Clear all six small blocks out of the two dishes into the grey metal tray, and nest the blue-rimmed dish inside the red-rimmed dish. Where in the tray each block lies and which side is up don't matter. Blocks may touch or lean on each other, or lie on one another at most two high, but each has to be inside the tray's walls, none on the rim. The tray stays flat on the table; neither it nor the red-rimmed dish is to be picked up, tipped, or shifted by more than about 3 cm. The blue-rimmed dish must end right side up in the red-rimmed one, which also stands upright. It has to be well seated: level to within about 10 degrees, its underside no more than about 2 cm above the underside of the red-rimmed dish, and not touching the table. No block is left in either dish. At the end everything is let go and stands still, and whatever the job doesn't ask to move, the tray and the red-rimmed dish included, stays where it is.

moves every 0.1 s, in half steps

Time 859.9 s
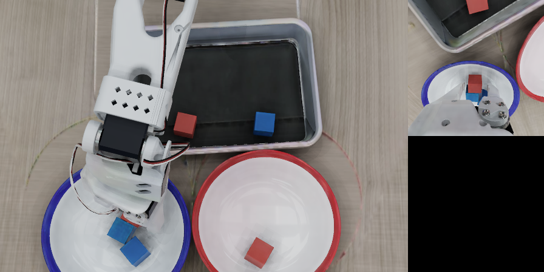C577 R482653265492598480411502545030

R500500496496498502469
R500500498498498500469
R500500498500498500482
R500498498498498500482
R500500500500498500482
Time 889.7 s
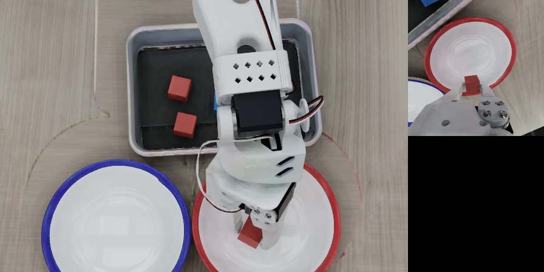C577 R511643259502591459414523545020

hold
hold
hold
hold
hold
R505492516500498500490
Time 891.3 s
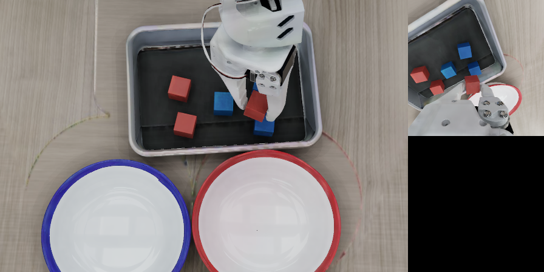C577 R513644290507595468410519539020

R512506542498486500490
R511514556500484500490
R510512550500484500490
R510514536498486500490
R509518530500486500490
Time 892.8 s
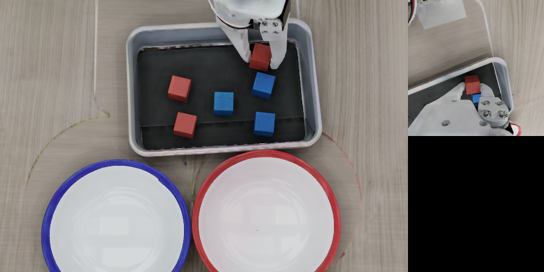C577 R515653306511595470405520526020

R502506504500496500508
R504504502500496500505
R504500498
R504500500
R504500500
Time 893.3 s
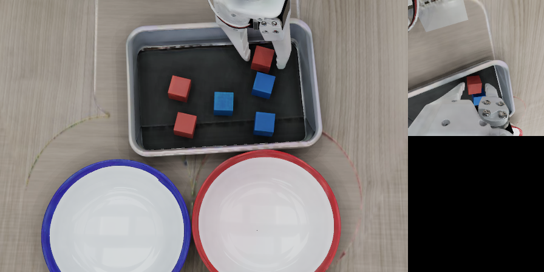C577 R515654306511595471405519525027

hold
hold
hold
R494476498498504500500
R488454499498508498500
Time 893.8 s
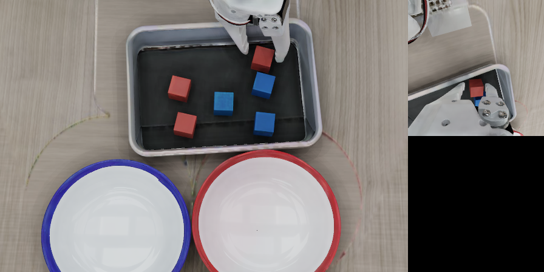C577 R514653308510596474405517526027

R481454485494522496500
R471466477496532496500
R465478476496538496500
R465486472494542494500
R465490474492542494500
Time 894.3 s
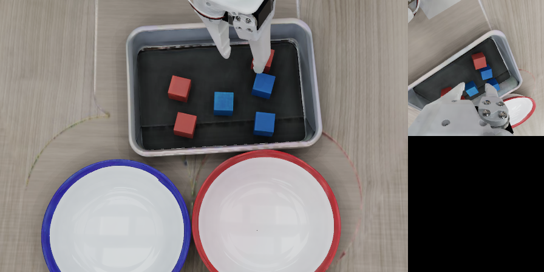C577 R508646302506594466415522548027

R465492472492540494500
R465492472492540494500
R465492474492542492500
R465494474490540492500
R465494474490540492500
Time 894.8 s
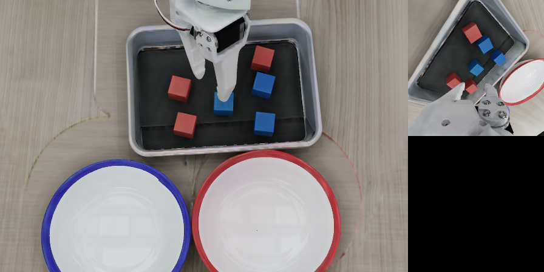C577 R500644295499591458436532570027

R463494474492540492500
R461494472490538492500
R461496472488538493500
R461496472488538491500
R457496470488538491500
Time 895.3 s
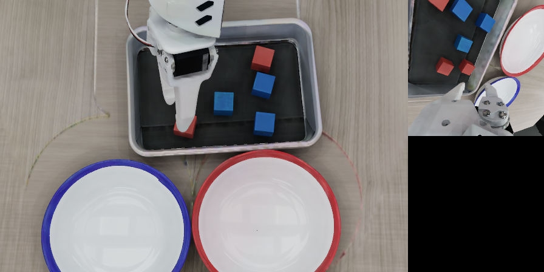C577 R491643288491586450463543582027

R455496468488538491500
R457496470490534492495
R463498474492526494495
R467500479494522496500
R473500485496518496500
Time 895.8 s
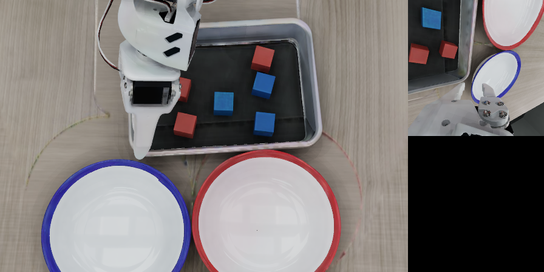C577 R483643281484583447484551585023

R479500487496514496500
R481502489496510498500
R484504491498508498500
R484504491498508498500
R483502489498508498500
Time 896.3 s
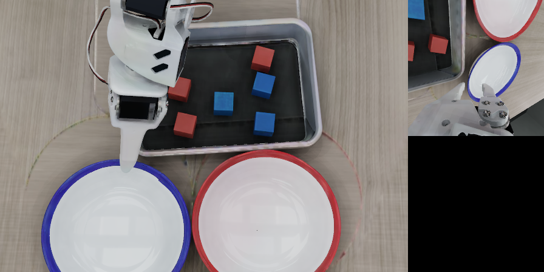C577 R480644278482582446488552584023

R484502491498508498500
R488500495498508498500
R490498498498506498500
R492496500
R492498500
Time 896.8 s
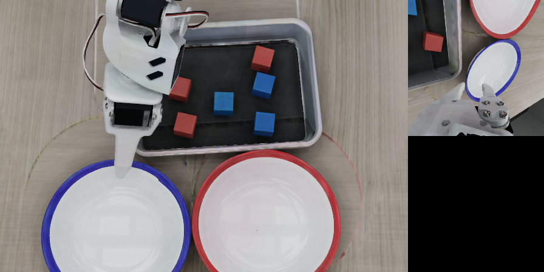C577 R479644277481582446490553584023

R492498500
R492498502
R496498500
hold
hold
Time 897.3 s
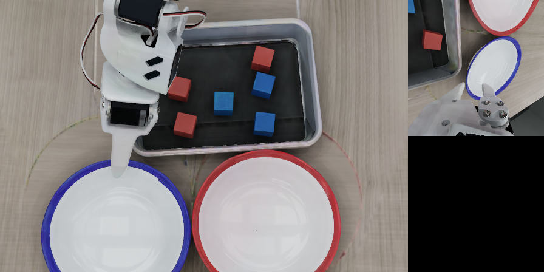C577 R479644277480582446491553584023

hold
R498510492
R493520486
R496526490
R496524492
R496522492504500500500
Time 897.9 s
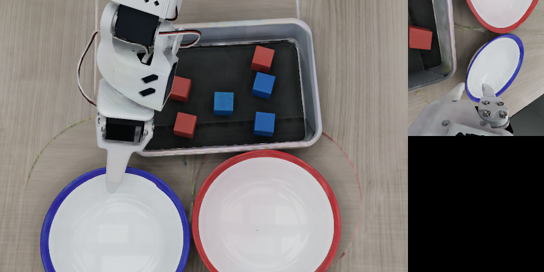C577 R477648274480581446492554584023

R498522496
R502508492502498500486
R510502490504496500486
R508500494504496500483
R506502500504498500490
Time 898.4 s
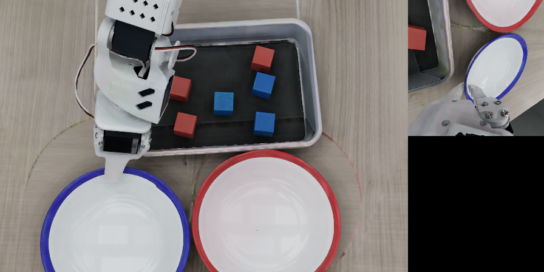C577 R477649272480582446492553584003

R506502502
R506502502
R506502500
R506484500500498500497
R504464498496498500497
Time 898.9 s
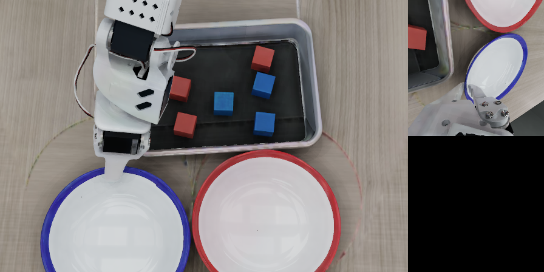C577 R477648273480583448492551586003

R504454500
R502440494
R499448488490500502497
R499462484484498505497
R499476488488498505497
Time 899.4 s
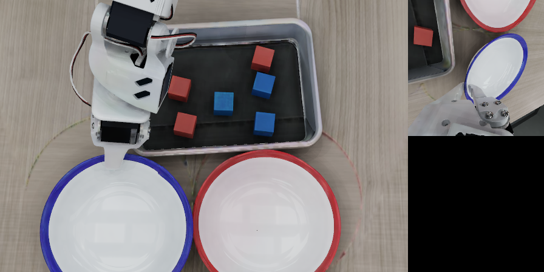C577 R477644274482586452493547588003

R500480490490498502497
R500480490490500502497
R500478490490498502497
R500484492492498502497
R500490494
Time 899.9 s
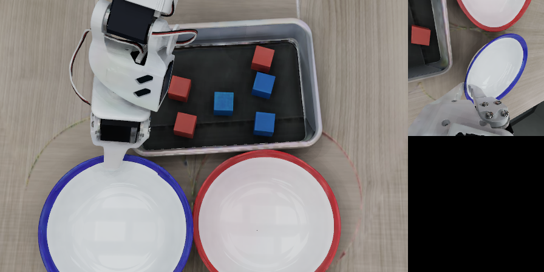C577 R477642274481585450493549587003

R500492494
R500492496
R500496498
hold
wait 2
R512486499500496500497
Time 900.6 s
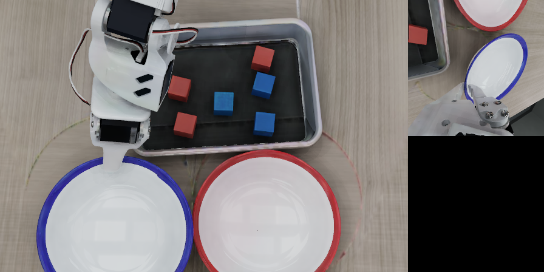C577 R478641273481584449492550586003

R522470501500492500497
R546470504498482500497
R564478505498476500497
R548494508504482498497
R548506508504482498497
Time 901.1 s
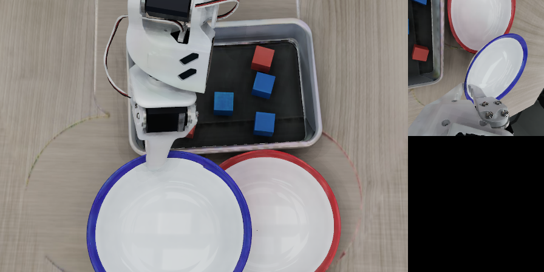C577 R489635273489582444479553582003

R560506507500476500497
R552504506500478500497
R548514506502480500497
R550524508506480500497
R546524510506480500497
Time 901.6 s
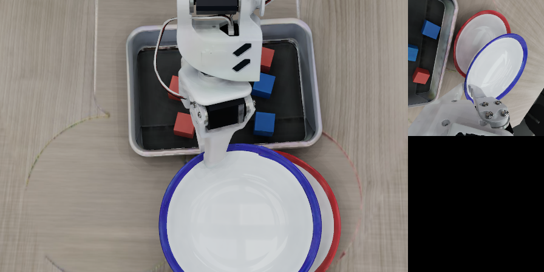C577 R502636273500582443464554576003

R530528507504488500497
R520536507506492500497
R516538507508492502497
R512532509508494502497
R506528508506496502497
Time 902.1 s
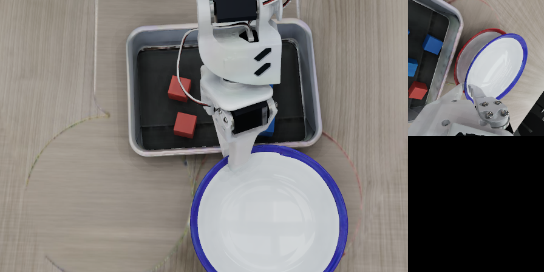C577 R507641274505581442458554573003

R502528506506498502497
R500530508508500500497
R500530508506500500497
R500530508506500502497
R498526508508500502497
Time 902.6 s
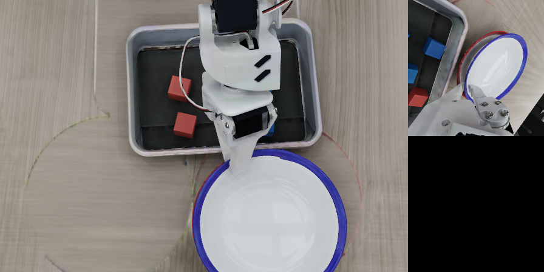C577 R507644274505581442458554572003

R498520508508500502497
R498516508506500502497
R498514508506500502497
R498514508506500500497
R498514508506500500497
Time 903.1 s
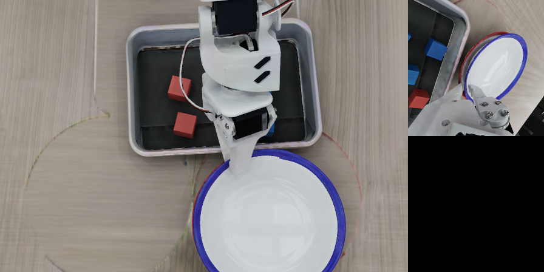C577 R507645274505582442458554573003

R498512506506500500497
R500508504
R500506504
R500506502
R500506502
R500504502
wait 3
R500502502502500500517
R500500500502500500517
R500502502502500500513
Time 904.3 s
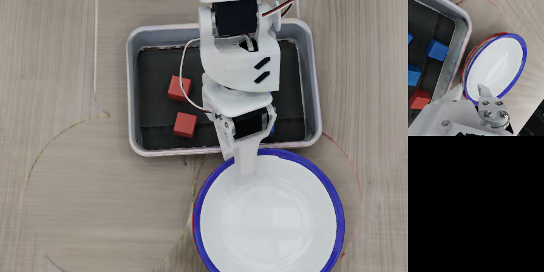C577 R507646274505582443458553573017

hold
hold
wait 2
R496490508498502500500
R491480514
R487472525496504498508
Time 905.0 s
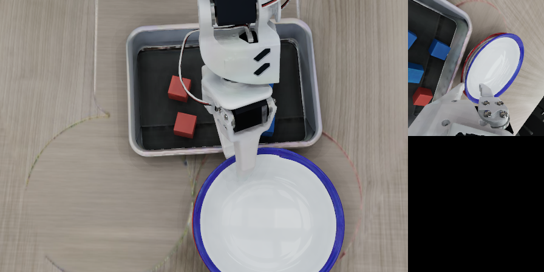C577 R507643276505581442458555572020

R485466533496506498508
R489456525498504498512
R489452517502504500508
R492470506500504500505
R494488500
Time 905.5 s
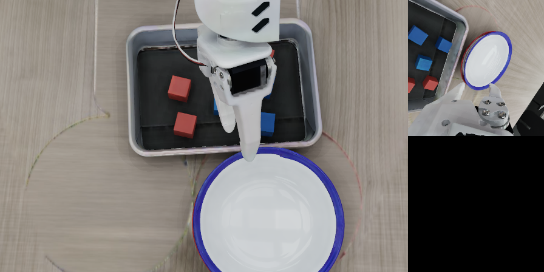C577 R506634280505581441459556572033

R494502502
R494502502
R494500502
R494502502
R496502502
R496502502
hold
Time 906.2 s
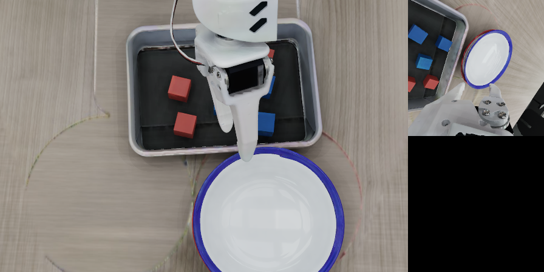C577 R506634280505580441460556573033

hold
hold
hold
hold
hold
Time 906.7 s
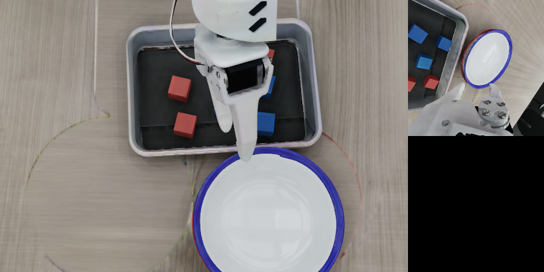C577 R506634280504580441460556573033

hold
hold
hold
hold
hold
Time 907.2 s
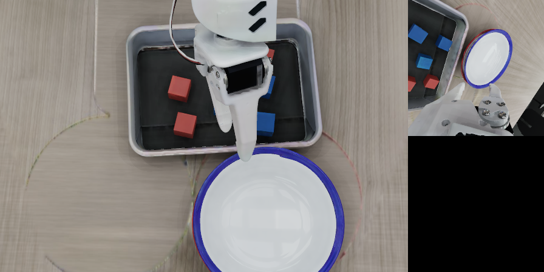C577 R506634280504581441460556573033

hold
hold
hold
hold
hold
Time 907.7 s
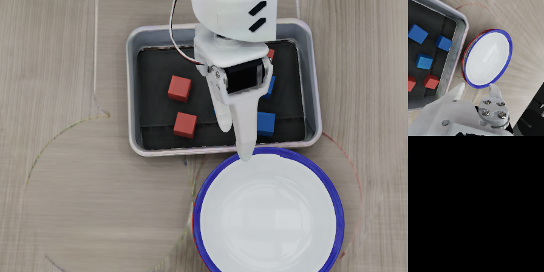C577 R506634280504581441460556573033

done
